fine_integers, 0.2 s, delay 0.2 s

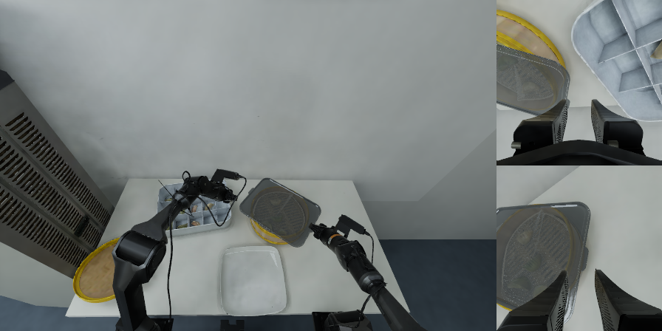R 283 -291 152, 67 -2 -74, -40 -85 -34, 27. L 435 57 153, 36 -43 -83, 46 86 -24, 28. Camera -82 17 897, 68 -4 -73, -3 -100 3
28350,-29099,15162,-26721,7693,-10387,2746,43518,5664,15340,5489,25738,-4931,2774

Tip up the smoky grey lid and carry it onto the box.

30173,-29148,14274,-26653,9072,-9577,2710,47438,1336,14808,6040,25331,-6061,2760
